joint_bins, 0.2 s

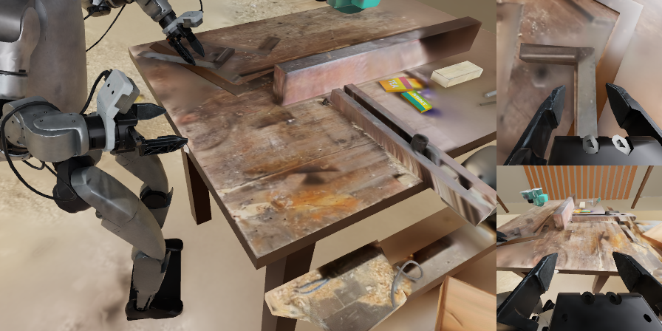R joints 7 -24 -55 -34 20 50 67, 235 -273 140, 88 39 -27, 40 -92 -5, 82. L joints -12 58 1 -27 -57 69 -5, 282 186 20, 56 -31 -77, -46 -89 2, 55. Camera 296 -749 497, 10 71 -70, 99 -13 1

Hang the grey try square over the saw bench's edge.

128 128 128 128 128 128 128 255 130 128 125 129 130 124 128 170
